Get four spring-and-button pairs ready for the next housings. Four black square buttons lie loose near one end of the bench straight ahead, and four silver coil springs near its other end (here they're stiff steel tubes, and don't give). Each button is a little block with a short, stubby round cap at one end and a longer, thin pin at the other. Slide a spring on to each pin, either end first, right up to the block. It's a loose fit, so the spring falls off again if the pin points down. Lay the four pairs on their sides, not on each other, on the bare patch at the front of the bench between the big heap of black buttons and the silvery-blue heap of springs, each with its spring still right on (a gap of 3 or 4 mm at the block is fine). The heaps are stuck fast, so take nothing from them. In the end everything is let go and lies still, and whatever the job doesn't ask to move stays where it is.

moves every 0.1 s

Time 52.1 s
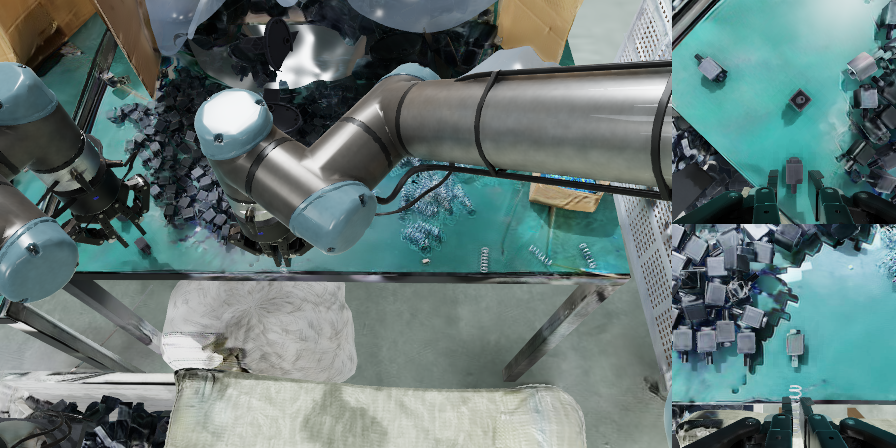C560 R469671329500600499600500496010 L407669341499600500574501567028

R501510499
R501510499
R501509500
R501509500
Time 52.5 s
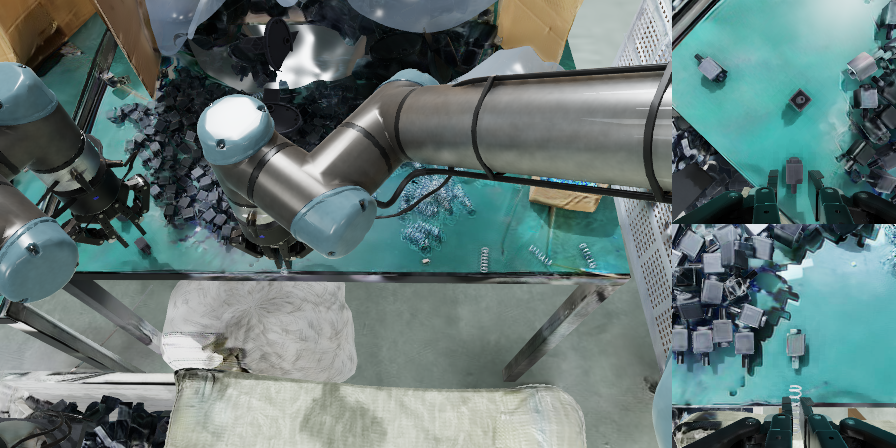C560 R469673329500600499600500496010 L407669341499600500574501567028

R501508500
R501508500
R501507500
R501507501
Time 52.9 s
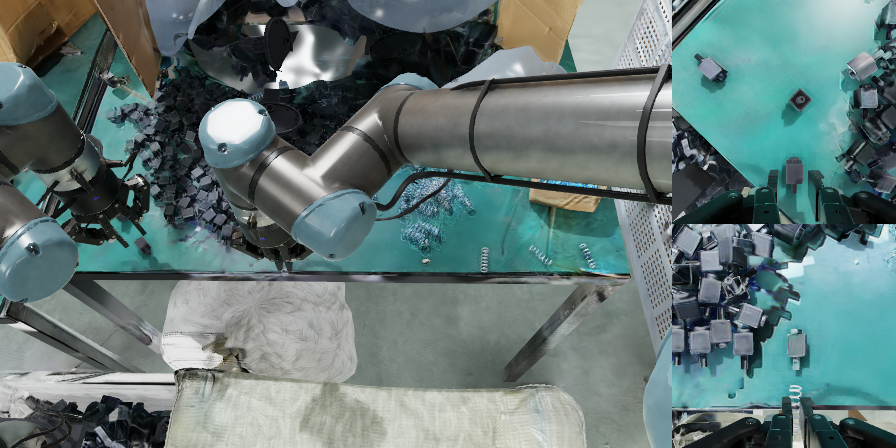C560 R468675329500600499600500496010 L407669341499600500574501567028

R501506501
R501505501
R501504502
R501504503
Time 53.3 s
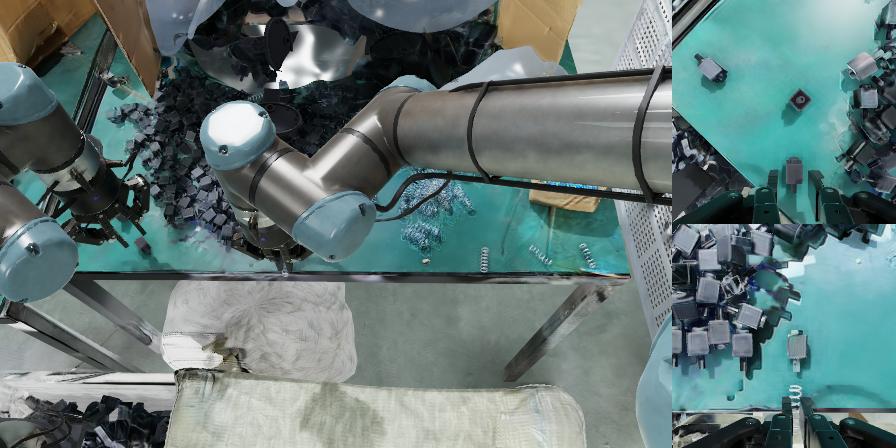C560 R468676330500600499600500496010 L407669341499600500574501567028

R501504503
R501503503
R501501503
R500500504
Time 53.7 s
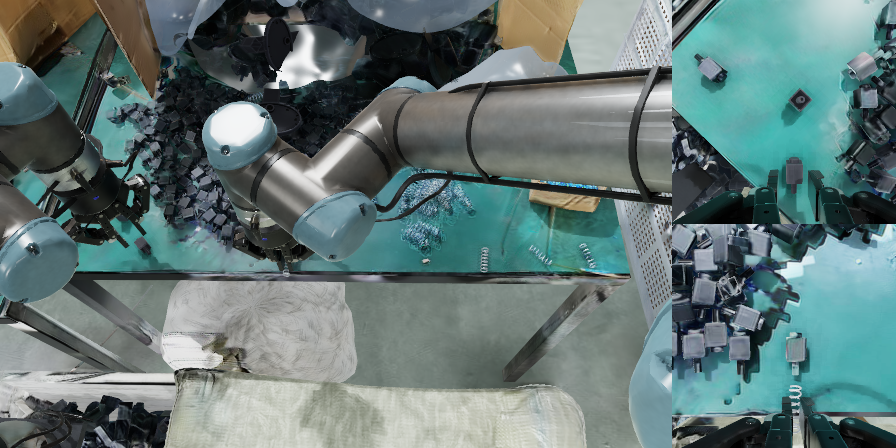C560 R469677330500600499600500496010 L407669341499600500574501567028

R500500504
R500500504
R500499504
R500499503
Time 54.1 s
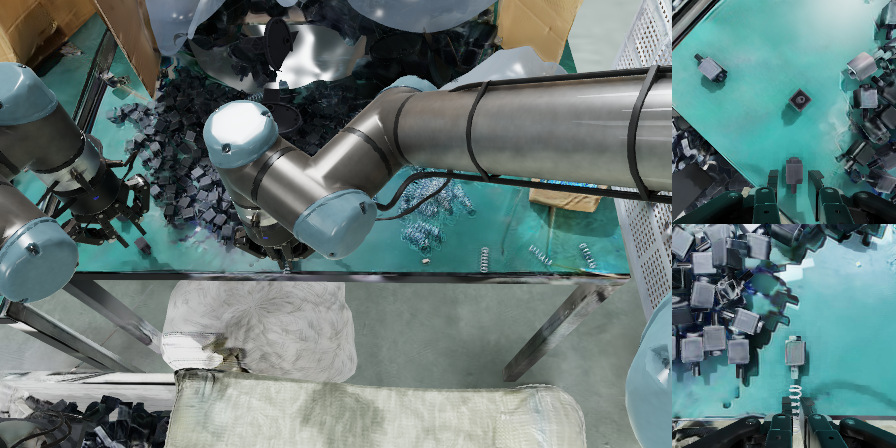C560 R469677331500600499600499496010 L407669341499600500574501567028

R500499502
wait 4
R500501501
R500501503
R500501506
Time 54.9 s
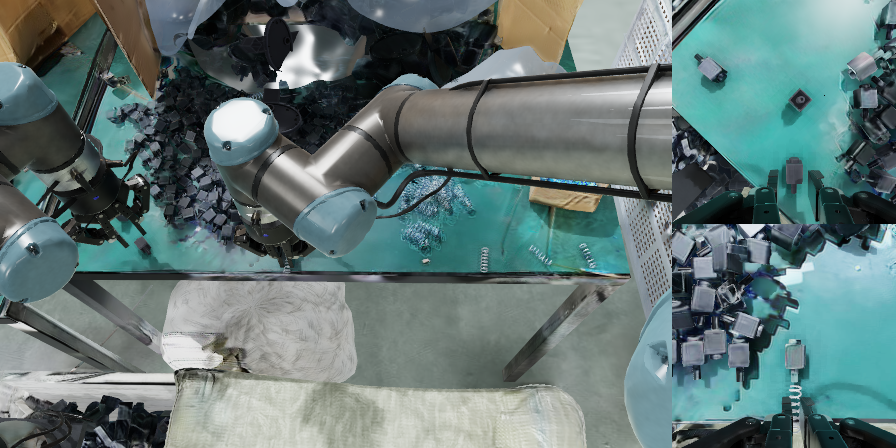C560 R469677332500600499600500496010 L407669341499600500574501567028

R500501509
R500501509 L501504500
R500501509 L501507501
R500501508 L502509501500501500500
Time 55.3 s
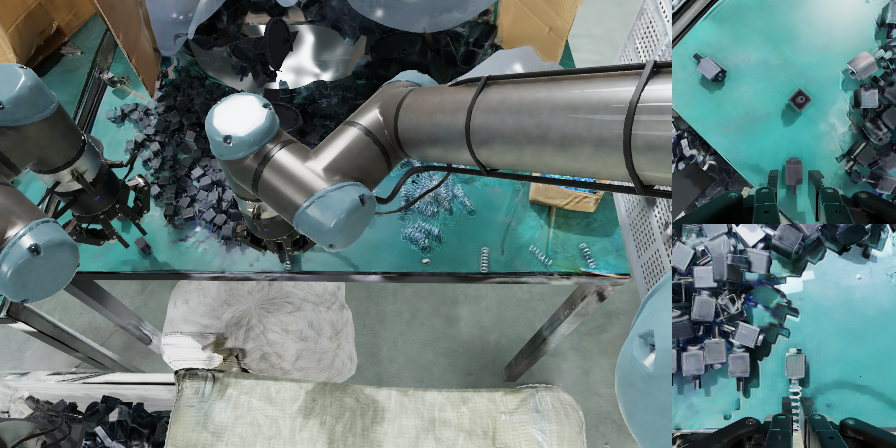C560 R469677334500600499600500496010 L407669341499600500574501567028

R500501507 L502510501
R500500505 L501510500
R500500504 L501510500
R500499503 L501509500
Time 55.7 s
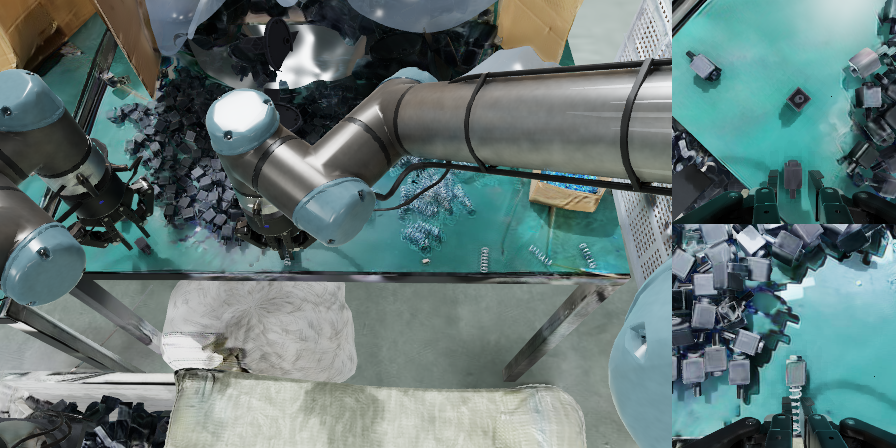C560 R469677335500600499600500496010 L408672341499600500574501567028

R500499503 L500509500
R501499503 L500508500
R501500503 L500507500
R501500502 L500506500
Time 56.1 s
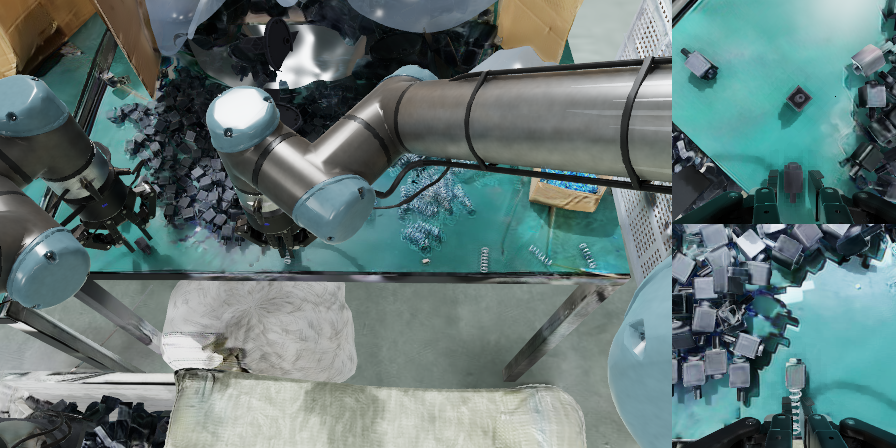C560 R469677336500600499600500496010 L408674341499600500574501567028

R500500502 L500506500
R500500503 L500505500
R500500503 L500505500
R500500503 L500504500
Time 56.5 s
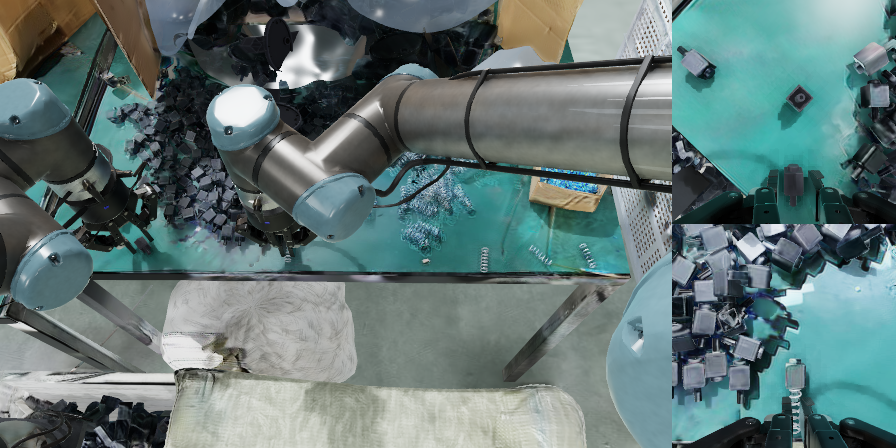C560 R469677336500600499600500496010 L408675341499600500574501567028

R500500503 L500504500
R500500503 L500504500
R500500503 L500504500
R500501504 L500504500
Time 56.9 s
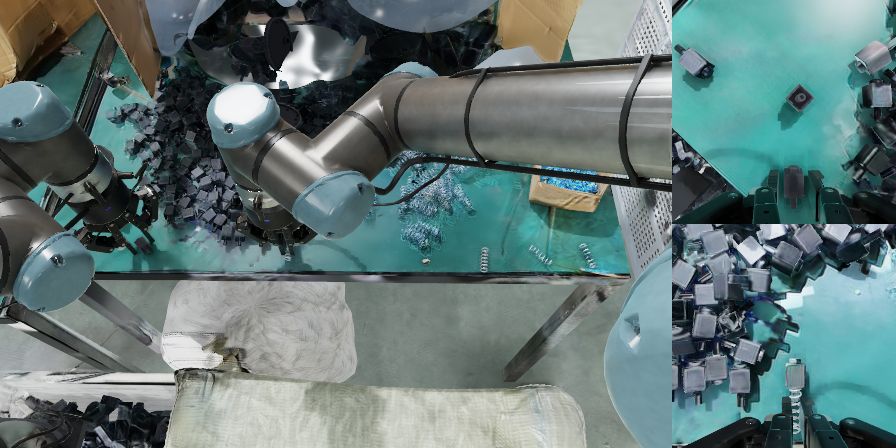C560 R469677337500600499600500496010 L408676341499600500574501567028

R500501504 L500504500
R500501504 L500503500
R501500504 L500503500
R501500504 L500502500
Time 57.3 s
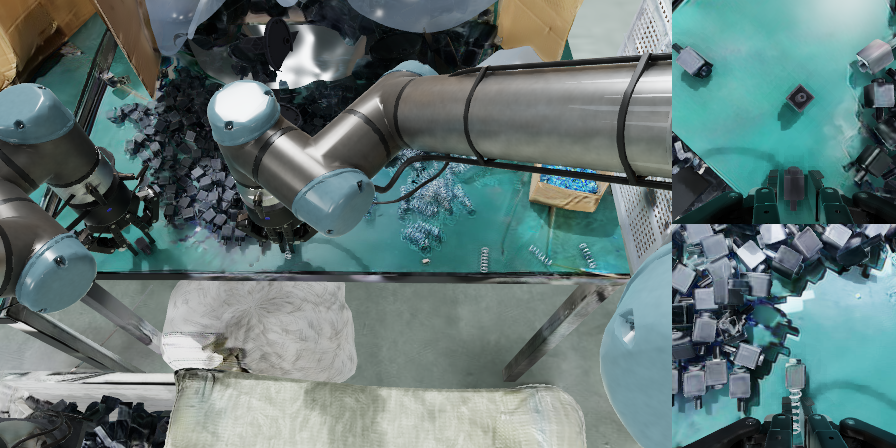C560 R469677338500600499600500496010 L408677341499600500574501567028

R501500503
R500500502
hold
hold
hold
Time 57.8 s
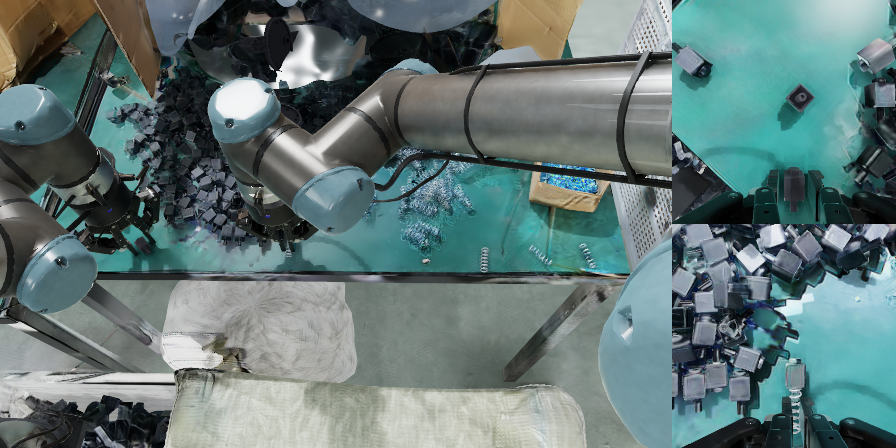C560 R469677338500600499600500496010 L408677341499600500574501567028

R500501500500499500514 L500500500500500500472
R500501500500499500514 L500500500500500500472
R500501500500500500514 L500500500500500500472
R500500500500500500514
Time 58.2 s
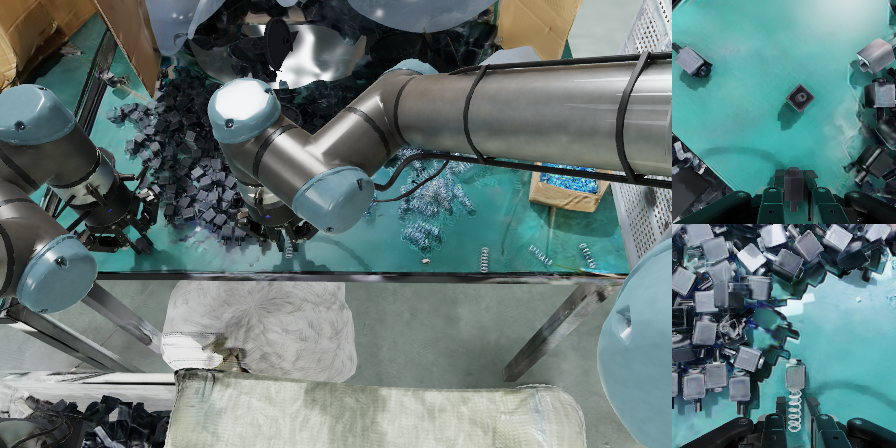C560 R469677338500600499600500496021 L408677341499600500574501567017

R500500500500500500505 L500500500500500500481
L500500500500500500484
L500500500500500500484
L500500500500500500484
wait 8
R500494500 L500494500
R500488500 L500488500
R500482500 L500482500
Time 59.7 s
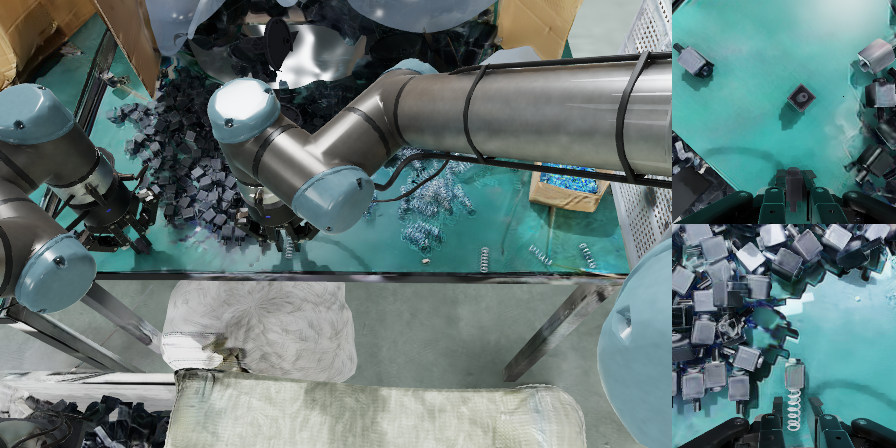C560 R469676338501600499600499496024 L408676341499600500574501567016

R500478501 L501480501
R500476501 L501478501
R500475501 L501477500
R499475501 L501475500
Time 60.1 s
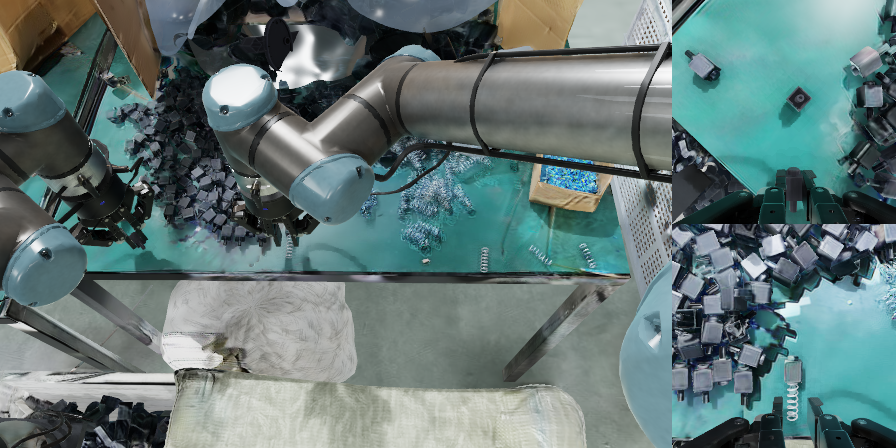C560 R469672338501600499600499496024 L408672341499600500574501567016

R499474501 L500475500
R499476501 L500476500
R499475500 L500476501
R500475500 L500476501
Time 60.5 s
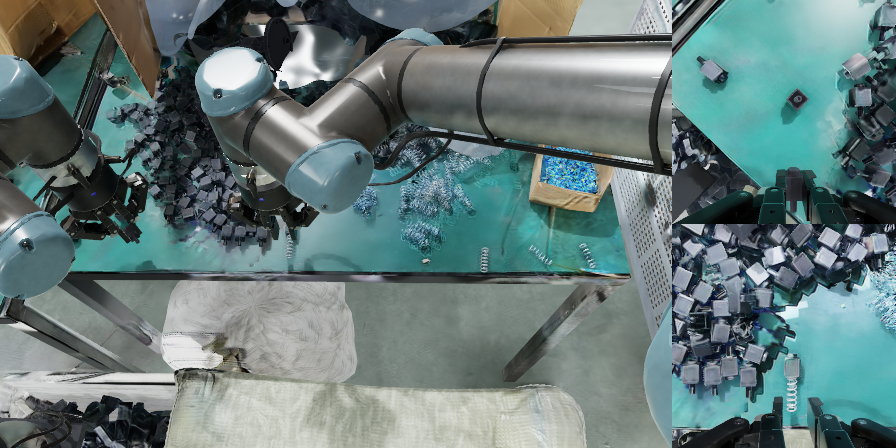C560 R469667339501600499600499496024 L408666341499600500575501567016

R500478500 L501479501
R500483500 L501485501
R499488500 L500490500
R499492500 L500494500
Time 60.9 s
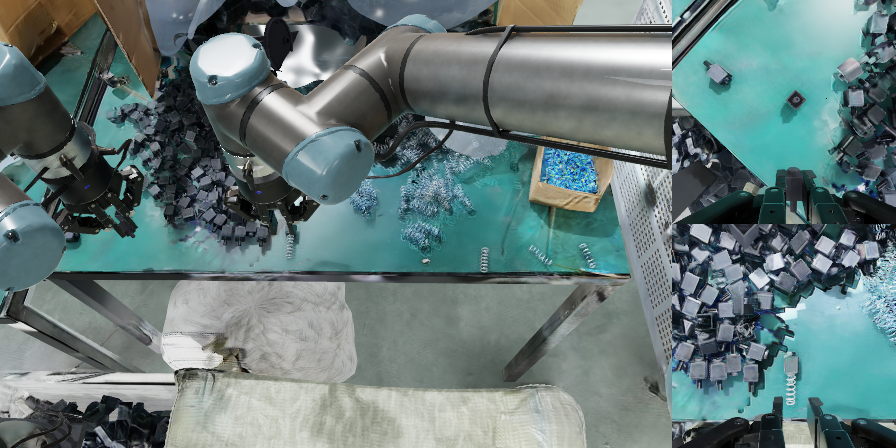C560 R469662338501600499600499496024 L408662341499600500575501567016

R499495500 L500496500
R499496500 L500498500
R499497500 L501498501
R499497500
